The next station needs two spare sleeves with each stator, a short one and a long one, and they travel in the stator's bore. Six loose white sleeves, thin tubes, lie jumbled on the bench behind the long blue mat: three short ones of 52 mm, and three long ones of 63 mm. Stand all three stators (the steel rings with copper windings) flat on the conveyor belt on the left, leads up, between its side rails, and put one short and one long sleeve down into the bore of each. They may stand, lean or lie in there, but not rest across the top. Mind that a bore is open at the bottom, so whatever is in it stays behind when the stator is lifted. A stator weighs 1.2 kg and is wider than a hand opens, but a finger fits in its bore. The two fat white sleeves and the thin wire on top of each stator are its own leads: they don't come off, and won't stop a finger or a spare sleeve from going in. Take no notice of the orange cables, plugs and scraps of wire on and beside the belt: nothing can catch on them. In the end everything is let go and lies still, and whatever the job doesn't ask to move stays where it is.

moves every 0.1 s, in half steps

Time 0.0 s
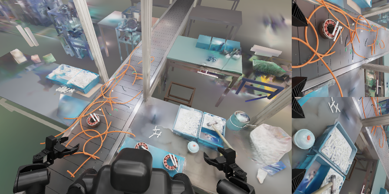C551 R601731327478558579596498528094e580734220 L380731341537557573589500455095e379724225

R491508499494500498500 L525510502493504503500
R481518497488500497500 L551518503488508507500
R465528495478500493493 L592528507479514513492
R457536493472500491493 L615538508474518516492
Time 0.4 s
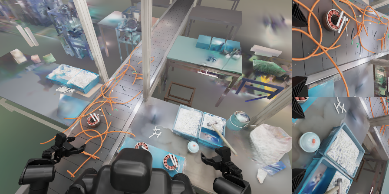C551 R597735326481567572596498527092e584731220 L393736342537568564587499451092e373722232

R445544492466500489486 L631538509475522519487e413480639
R436554491462500489489 L632538512475522519490e399414642
R435554490458500486485 L637544508470522523488e394338653
R430558482450504485489e625286543 L656554504462524528492e406296697
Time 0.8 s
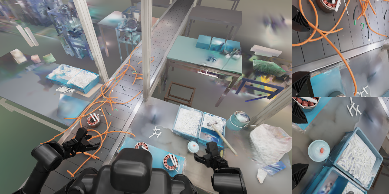C551 R589744326485580559596498528077e596719223 L414741345536578551580502441078e359711255

R409566475439504483486e632254584 L675568498454524532489e441286755
R388572470429506484490e630256636 L683580493450524534492e498300803
R374582465424510485487e618290690 L688586489451524537488e568338825
R367590461418514486491e599342736 L674586489455522537491e631374803
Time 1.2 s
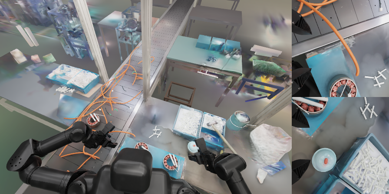C551 R580751325491590543595495531063e609696233 L444751346526593526571500429067e360681298

R363598456417516487490e573402752 L656576497465522537488e678406755
R367604451418516486494e547458756 L645566504472522534492e705438701
R382598449429512488495e522498722 L627560508478518529492
R404586450443506488500e502520675 L616558513483514525495
